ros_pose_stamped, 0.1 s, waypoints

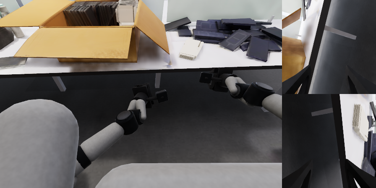R 595 -271 33, 82 17 -54, 56 -14 82, 49. L 542 32 11, 89 -34 -29, -39 -26 -88, 52. Base. Camera 65 61 471, 70 1 -72, 0 -100 -1
right_pose: {position: {x: 0.5949, y: -0.2708, z: 0.0328}, orientation: {x: 0.635, y: 0.606, z: 0.406, w: 0.255}}
right_gripper: {position: 0.0487}
left_pose: {position: {x: 0.5419, y: 0.0324, z: 0.0105}, orientation: {x: -0.576, y: 0.562, z: -0.545, w: 0.236}}
left_gripper: {position: 0.0519}
base: {forward: 0.0000, left: 0.0000, turn_left: 0.000}

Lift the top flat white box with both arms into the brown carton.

right_pose: {position: {x: 0.6028, y: -0.2713, z: 0.0522}, orientation: {x: 0.589, y: 0.650, z: 0.395, w: 0.272}}
right_gripper: {position: 0.0410}
left_pose: {position: {x: 0.5360, y: 0.0042, z: 0.0275}, orientation: {x: -0.521, y: 0.607, z: -0.548, w: 0.245}}
left_gripper: {position: 0.0456}
